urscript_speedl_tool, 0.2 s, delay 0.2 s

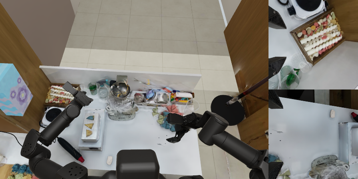R 194 1041 321, -50 87 3, 6 0 100, 108. L -369 1122 561, -38 83 41, 60 -12 79, 63. Camera 1316, 1 87 49, 100 -1 0

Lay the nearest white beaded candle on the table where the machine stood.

speedl(in_tool([0.000, 0.000, 0.000, 0.00, 0.00, 0.00]), a=5) # right
rq_move(0) # right
speedl(in_tool([0.102, -0.001, 0.206, 0.23, 0.03, -0.51]), a=5) # left
rq_move(139) # left
